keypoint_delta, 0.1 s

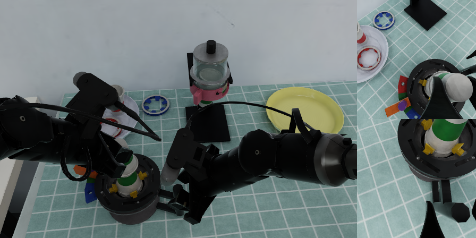R -20 500 282, -58 79 18, 29 0 96, 49. L -121 407 313, 43 77 47, 75 -1 -66, 33. Camera 586, -3 73 68, 100 4 0

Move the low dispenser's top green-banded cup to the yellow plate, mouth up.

R518475496495497495500500503 L499496500496494512509498494
